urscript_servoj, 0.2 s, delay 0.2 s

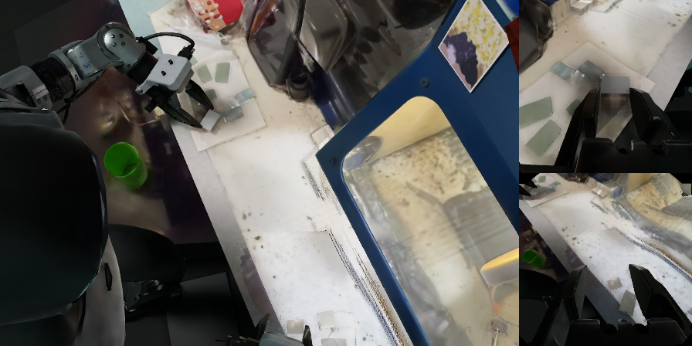R joints -9 -65 21 -37 42 24 20, 215 -80 88, 42 71 -56, 86 -51 0, 46. L joints 19 39 29 8 -17 -7 -68, 165 272 19, 60 -56 -57, -68 -73 0, 32. Camera 187 -80 753, 6 30 -95, 97 -23 -1
servoj([-0.1526, -1.1365, 0.3607, -0.6508, 0.7269, 0.4221, 0.3563]) # right
rq_move(110) # right
servoj([0.3310, 0.6827, 0.5008, 0.1372, -0.2969, -0.1222, -1.1949]) # left
rq_move(156) # left

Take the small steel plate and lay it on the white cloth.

servoj([-0.1496, -1.1378, 0.3601, -0.6521, 0.7297, 0.4243, 0.3551]) # right
rq_move(109) # right
servoj([0.3150, 0.6817, 0.4887, 0.1904, -0.2813, -0.1548, -1.2033]) # left
rq_move(174) # left
